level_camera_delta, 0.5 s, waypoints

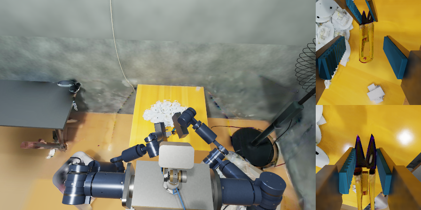R 117 1240 594, -26 96 3, 29 11 -95, 22. L 65 1187 560, 35 80 48, 17 45 -88, 44. Camera 1312, 0 83 56, 100 0 0

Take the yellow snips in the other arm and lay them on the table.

R502497505501500500489 L513537519500500500501
